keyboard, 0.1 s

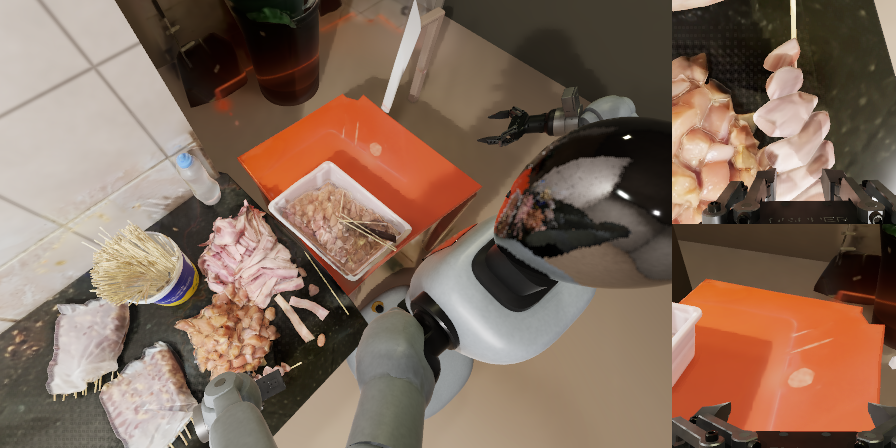R 451 772 662, -72 58 39, 49 3 87, 102. L -206 903 -58, -10 99 4, 43 8 -90, 34. Camera 1003, 0 92 40, 100 0 0

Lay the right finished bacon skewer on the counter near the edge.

L> a5 f8 s11 q1 x34
